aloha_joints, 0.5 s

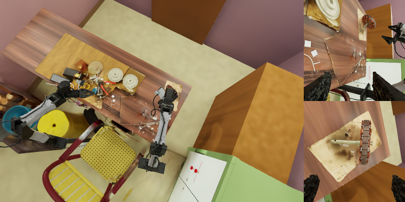R joints 0 121 123 -63 2 -56, 517 -413 196, 49 -4 -87, 71 -57 42, 93. L joints -21 102 76 -8 42 -50, 417 133 211, 34 -84 -41, -11 -47 88, 55. Camera 202 -363 1273, 24 5 -97, 23 -97 0
[-0.362, 1.777, 1.333, -0.133, 0.726, -0.877, 0.58, 0.000, 2.112, 2.144, -1.092, 0.040, -0.972, 0.99]

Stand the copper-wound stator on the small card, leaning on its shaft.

done
